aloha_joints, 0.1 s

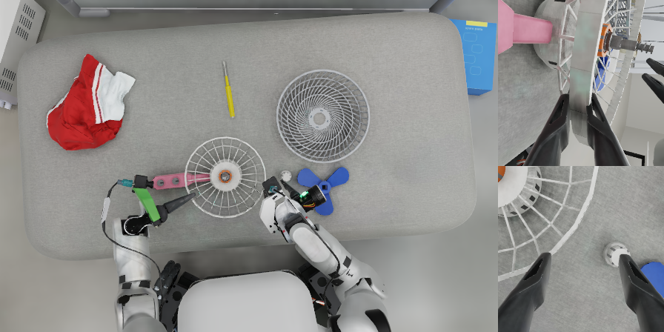R joints -12 -21 32 -27 12 -14 70, 257 -80 103, 57 20 -79, 42 -91 7, 41. L joints -15 18 -4 22 -88 -13 65, 261 115 64, 35 -87 -36, 5 -36 93, 11. Camera 259 -16 1167, 5 -1 -100, -12 -99 1
[-0.261, 0.315, -0.078, 0.376, -1.529, -0.226, 1.132, 0.26, -0.216, -0.367, 0.557, -0.463, 0.204, -0.253, 1.229, 0.98]

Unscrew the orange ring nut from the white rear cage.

[-0.261, 0.315, -0.078, 0.376, -1.529, -0.226, 1.132, 0.04, -0.328, -0.187, 0.672, -0.341, 0.068, -0.340, 1.310, 1.00]
